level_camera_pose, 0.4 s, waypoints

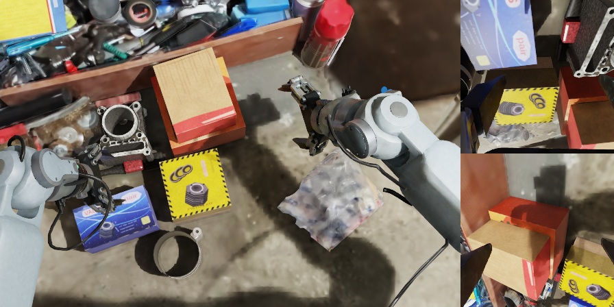R 107 1140 356, -43 85 32, 30 47 -83, 101. L -218 1191 240, 33 93 18, -27 -9 96, 84. Camera 1333, 0 97 24, 100 0 0
R527785339457585532530547417101 L445798310533593518473491596084

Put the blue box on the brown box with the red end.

R528785340458585533529547417101 L437803292536592513466500594101
